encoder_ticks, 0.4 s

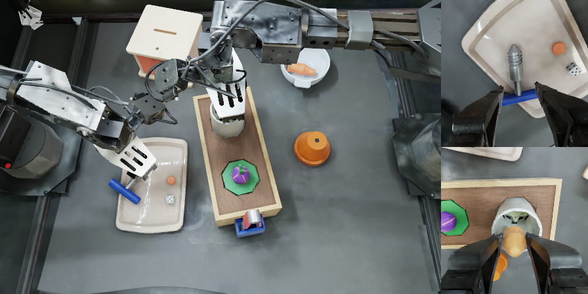R joints -6 26 -25 0 88 -15, 48 10 165, 1 0 -100, 98 18 1, 26. L joints -9 -9 41 0 57 -64, -47 215 71, 0 -1 -100, -59 -81 1, 37. Camera -249 1 696, 37 4 -93, 2 -100 -4
1976,2341,1760,2050,3054,1873,26,1941,1943,2519,2053,2699,1317,37

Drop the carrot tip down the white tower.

1973,2363,1717,2051,3072,1876,10,1940,1947,2521,2054,2697,1315,37
